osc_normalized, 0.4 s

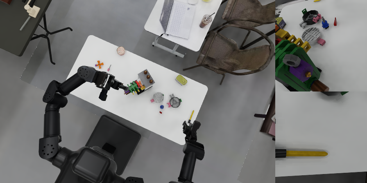R 482 -512 66, 51 6 -86, 11 -99 -1, 41. L 506 70 290, 18 -61 -77, 11 79 -60, 66. Camera 423 -72 1383, 9 4 -100, 45 -89 0

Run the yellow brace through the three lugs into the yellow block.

[-0.001, -0.082, -0.028, -0.013, 0.018, -0.059, 0.24, 0.000, 0.000, 0.000, 0.000, 0.000, 0.000, -0.25]
